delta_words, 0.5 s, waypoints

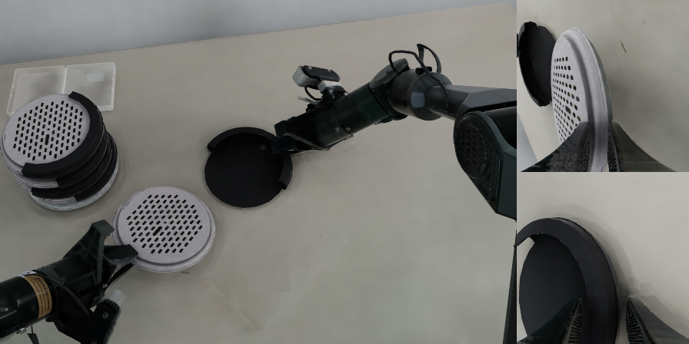R 47 680 453, -65 76 10, 73 58 36, 33. L -183 632 235, 51 65 57, -44 76 -48, 14. Camera 709, 0 86 51, 100 0 0

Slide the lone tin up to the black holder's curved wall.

R left 2 up 3 away 6 ccw 5 open 1 L right 58 down 8 away 40 ccw 6 close 14
